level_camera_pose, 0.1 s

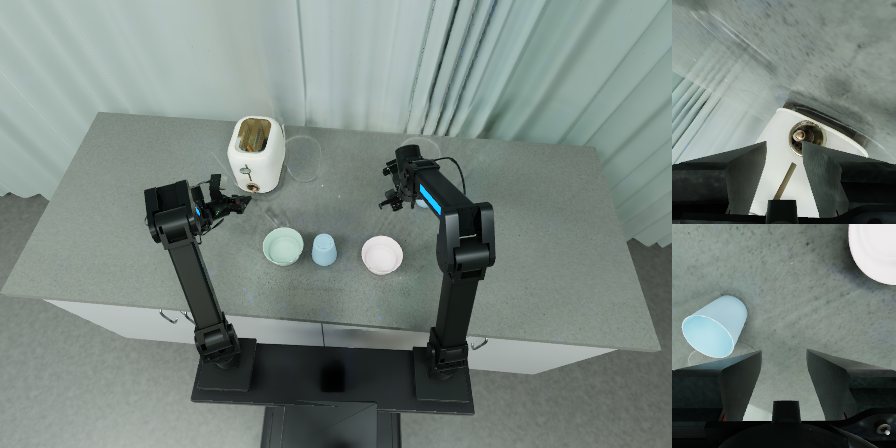R 205 916 592, 7 94 33, -91 19 -36, 40. L -284 1004 653, 59 45 66, -78 51 35, 30. Camera 1072, 0 87 49, 100 0 0
R551729398507594533409519464040 L429751413559545566422551535030

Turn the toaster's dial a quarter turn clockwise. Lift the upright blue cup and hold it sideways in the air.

R555730402506595529409517463040 L429752415562539568424554538029
